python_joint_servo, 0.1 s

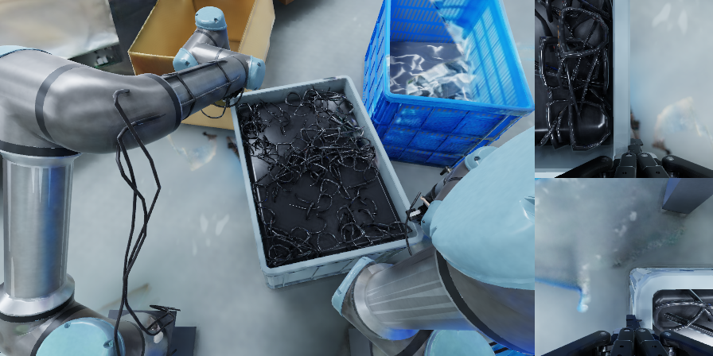R joints 49 -90 149 -150 -90 -53, 313 -407 355, 0 -1 -100, -20 98 -1, 0. L joints 68 -42 73 -120 -90 -34, 743 150 352, -1 1 -100, -22 98 1, 0. Camera 52 -19 1126, 45 3 -89, 1 -100 -3
right.servo_j([0.849, -1.568, 2.607, -2.621, -1.578, -0.928])
right.gripper.move(0.000)
left.servo_j([1.193, -0.741, 1.278, -2.102, -1.571, -0.597])
left.gripper.move(0.000)

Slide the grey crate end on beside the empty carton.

right.servo_j([0.847, -1.577, 2.618, -2.616, -1.571, -0.921])
left.servo_j([1.187, -0.729, 1.258, -2.095, -1.574, -0.585])
